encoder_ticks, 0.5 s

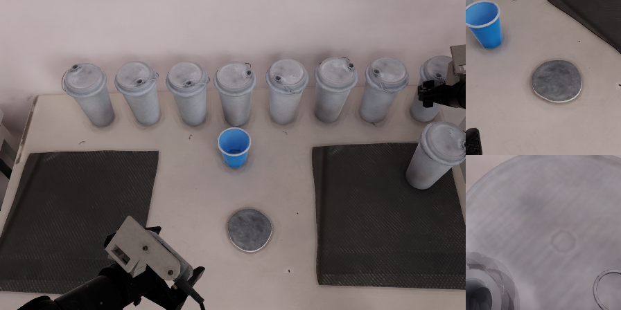R joints -20 134 -120 25 41 -39, 602 -444 98, 70 6 -71, 10 -100 1, 74. L joints -43 52 -36 -1 24 -1, 211 93 203, 57 -53 -63, -68 -73 0, 93. Camera -2 -14 848, 52 2 -86, -1 -100 -3
1820,3572,680,2330,2514,1606,74,1558,2640,1642,2041,2327,2042,93

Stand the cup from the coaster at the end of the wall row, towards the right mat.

1824,3570,689,2351,2513,1598,69,1558,2640,1642,2041,2327,2042,94
